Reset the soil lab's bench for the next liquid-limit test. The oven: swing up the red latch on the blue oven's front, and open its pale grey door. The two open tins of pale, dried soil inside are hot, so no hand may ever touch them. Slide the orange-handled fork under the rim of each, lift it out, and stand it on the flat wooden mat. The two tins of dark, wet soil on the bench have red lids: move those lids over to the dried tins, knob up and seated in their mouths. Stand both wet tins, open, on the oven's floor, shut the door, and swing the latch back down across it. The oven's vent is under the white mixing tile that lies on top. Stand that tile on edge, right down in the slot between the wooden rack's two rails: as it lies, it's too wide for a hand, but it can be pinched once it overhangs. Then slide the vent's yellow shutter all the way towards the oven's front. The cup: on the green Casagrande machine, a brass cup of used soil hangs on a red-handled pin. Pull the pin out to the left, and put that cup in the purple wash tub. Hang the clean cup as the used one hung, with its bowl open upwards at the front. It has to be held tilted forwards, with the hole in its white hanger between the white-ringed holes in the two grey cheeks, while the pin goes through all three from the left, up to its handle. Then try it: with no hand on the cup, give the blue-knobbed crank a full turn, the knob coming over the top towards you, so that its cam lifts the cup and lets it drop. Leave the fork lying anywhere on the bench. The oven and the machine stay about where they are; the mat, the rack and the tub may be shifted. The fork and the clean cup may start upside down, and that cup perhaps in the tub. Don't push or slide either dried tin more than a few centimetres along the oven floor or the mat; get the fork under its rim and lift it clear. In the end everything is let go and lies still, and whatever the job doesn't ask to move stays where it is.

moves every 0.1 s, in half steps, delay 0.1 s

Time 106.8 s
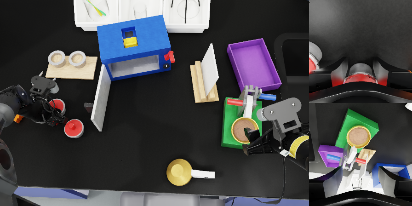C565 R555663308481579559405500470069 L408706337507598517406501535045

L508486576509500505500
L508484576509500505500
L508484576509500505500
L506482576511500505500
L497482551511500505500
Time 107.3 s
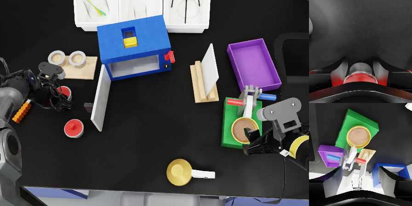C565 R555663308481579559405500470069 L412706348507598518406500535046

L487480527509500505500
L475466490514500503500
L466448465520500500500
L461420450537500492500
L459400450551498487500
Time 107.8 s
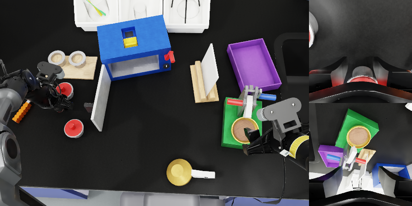C565 R555663308481579559405500470069 L411702345509598520406501535046

L467408469549498489500
L473426487542498494500
L478456504528498499500
L481476512518496502500
L482486518512496503500
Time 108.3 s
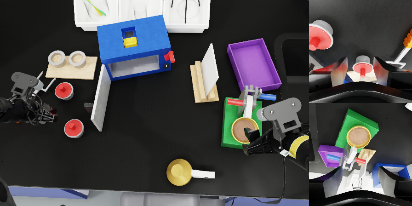C565 R555663308481579559405500470069 L408690336517590540406502535046

L482488520510496503500
L480488520511496505500
L480488520511494505500
L484490518508494503500
L489492513506496501500
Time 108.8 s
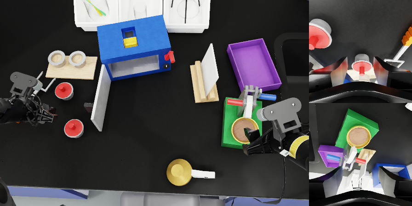C565 R555663308481579559405500470069 L408689337517589543406501535046

L493494509
L495494507
L496496504
hold
hold
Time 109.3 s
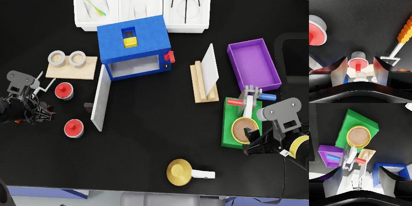C565 R555663308481579559405500470069 L406688338515588545406499533046

hold
L508502481496500498500
L514502462494498497500
L535504412489496491500
L555508366480494486500
L585520345476494480500
L605532343472496477500
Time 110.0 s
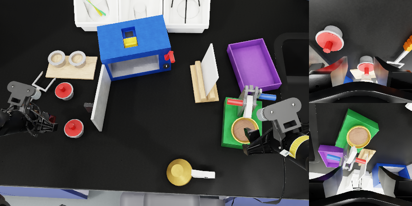C565 R555663308481579559405500470069 L411687326517588543405503531046

L618552359469500475500
L626566373467504473500
L597592402460508478500
L565610425456510480500
L537586472465506488500
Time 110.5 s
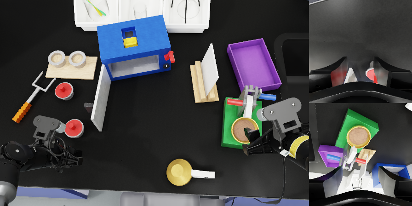C565 R555663308481579559405500470069 L431696303529591529407520530046

L522560504475506490500
L517532526483506492500
L512516539489506493500
L512510543491506493500
L512508543491506493500
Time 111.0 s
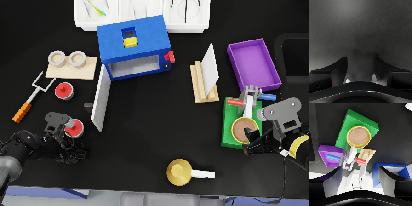C565 R555663308481579559405500470069 L433703308533592520408527528046

L514508543491506493500
L514506543493506495500
L508506539491502495500
L501506534491498495500
L495506527489492493500
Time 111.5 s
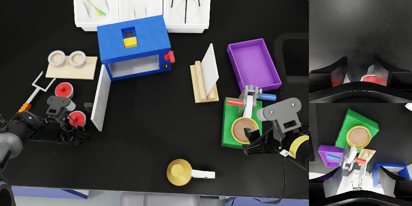C565 R555663308481579559405500470069 L433703321535592521409528530046

L488506519487488493500
L484504516485486493500
L483504514485486493500
L485504514485490493500
L485506514485492495500
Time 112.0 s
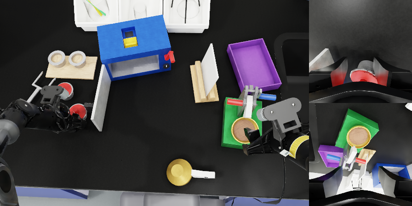C565 R555663308481579559405500470069 L429702329534591523407530520046

L489506515488496499500
L492504517488496501500
L496504521490500501500
L502504522490504501500
L508504519492508503500
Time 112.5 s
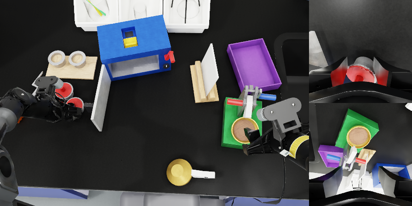C565 R555663308481579559405500470070 L425702337532592523405529514046

L514504519494510503500
L510502495494508503500
L503500474492506505500
L490474459503508514500
L479448452516512520500
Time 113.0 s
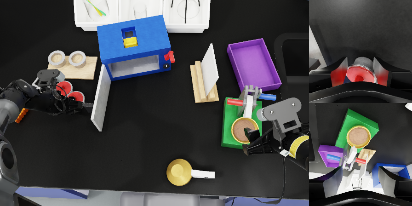C565 R555663308481579559405500470070 L424701341530593523405527516046

L470428483533518527500
L464420520545524530500
L461444576545530524500
L462468616540534516500
L471484613529528509500
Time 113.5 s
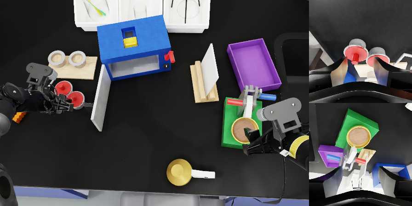C565 R555663308481579559405500470070 L419689345521588542406506534046

L481492588521520506500
L491494545510510503500
L498494520506504501500
L499494506
L500492502
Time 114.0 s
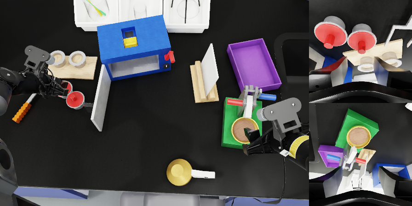C565 R555663308481579559405500470070 L415689359524584549410500544046

L500492500
L500492500
L500492500
L500494500
L500494500
L500494500
L500496500
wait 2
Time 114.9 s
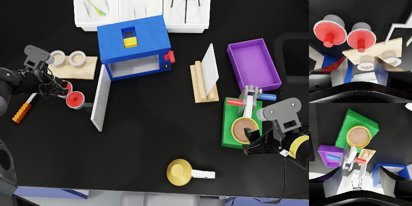C565 R555663308481579559405500470070 L415688359524584549410499544046

hold
L500504500500500500486
L500510498500500500486
L500524498498502500492
L500538496
